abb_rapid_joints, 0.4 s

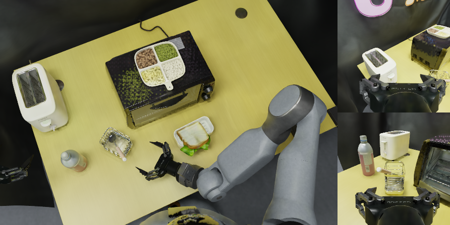R joints -163 -72 64 124 70 25 53, 303 116 112, 48 76 -44, 85 -53 1, 101. L joints 141 -53 -114 -121 -51 34 52, 305 476 317, 77 -28 -57, -36 -93 -3, 102. Camera 84 35 1249, 31 -2 -95, -7 -100 0
T_ROB_R: MoveAbsJ [-163.3,-72.0,64.2,123.7,70.1,24.6,52.7], vmax, fine, tool0;
T_ROB_R: g_MoveTo 101.3;
T_ROB_L: MoveAbsJ [141.1,-52.6,-113.8,-120.8,-51.1,34.4,51.7], vmax, fine, tool0;
T_ROB_L: g_MoveTo 101.8;

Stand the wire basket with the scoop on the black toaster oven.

T_ROB_R: MoveAbsJ [-165.0,-74.0,62.9,122.0,68.4,27.4,55.0], vmax, fine, tool0;
T_ROB_R: g_MoveTo 101.8;
